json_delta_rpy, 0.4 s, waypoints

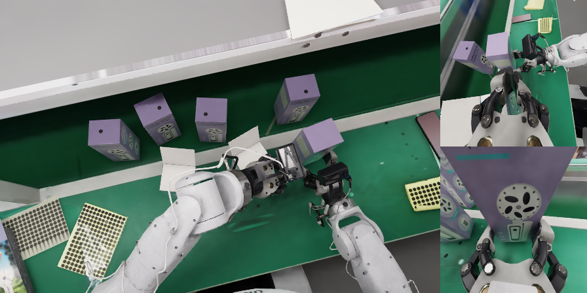R 362 -291 73, 97 14 -17, 14 -99 0, 81. L 322 -183 227, 16 -87 -47, -99 -12 -13, 0. Camera 234 3 921, 24 -6 -97, -22 -97 0

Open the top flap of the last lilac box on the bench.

{"right": {"position": {"x": -11.8, "y": 15.4, "z": -9.8}, "rotation": {"roll": 0.3, "pitch": 0.4, "yaw": 0.1}, "grip": 0.50}, "left": {"position": {"x": -4.4, "y": -18.1, "z": -8.8}, "rotation": {"roll": -0.2, "pitch": 0.1, "yaw": -0.6}}}
